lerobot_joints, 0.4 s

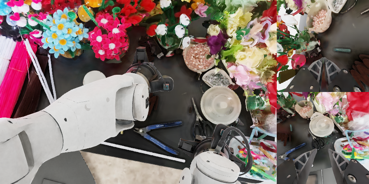R joints -118 -95 84 -95 9 36 -19, 268 -163 83, 47 -9 -88, -17 -98 0, 35. L joints 65 -85 -22 -41 15 25 -1, 445 14 37, 57 -15 -81, -82 -17 -55, 0. Camera 108 -21 1059, 25 5 -97, 18 -98 0
{"right_j1.pos": -117.5, "right_j2.pos": -95.0, "right_j3.pos": 84.0, "right_j4.pos": -95.1, "right_j5.pos": 8.9, "right_j6.pos": 36.3, "right_j7.pos": -18.9, "right_grip.pos": 42, "left_j1.pos": 64.9, "left_j2.pos": -85.2, "left_j3.pos": -22.1, "left_j4.pos": -41.4, "left_j5.pos": 15.4, "left_j6.pos": 25.4, "left_j7.pos": -0.7, "left_grip.pos": 0}

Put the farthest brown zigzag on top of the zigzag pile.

{"right_j1.pos": -117.5, "right_j2.pos": -95.0, "right_j3.pos": 84.0, "right_j4.pos": -95.1, "right_j5.pos": 8.9, "right_j6.pos": 36.3, "right_j7.pos": -18.9, "right_grip.pos": 43, "left_j1.pos": 60.6, "left_j2.pos": -90.5, "left_j3.pos": -22.6, "left_j4.pos": -28.4, "left_j5.pos": 15.0, "left_j6.pos": 18.8, "left_j7.pos": -1.0, "left_grip.pos": 0}
